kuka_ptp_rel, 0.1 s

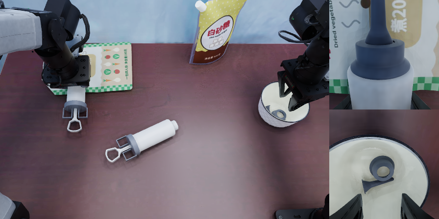R joints 6 97 69 -68 0 86, 273 -283 83, -9 -1 -100, -98 -17 9, 40. L joints -12 105 68 -41 -3 -14, 364 244 41, 21 2 -98, 5 -100 0, 43. Camera -27 47 584, 49 -5 -87, -5 -100 3

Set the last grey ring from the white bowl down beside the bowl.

R: GRIP(40.0)
L: PTP_REL {A1 -0.02, A2 0.19, A3 -0.14, A4 0.32, A5 0.00, A6 -0.02}
L: GRIP(40.0)
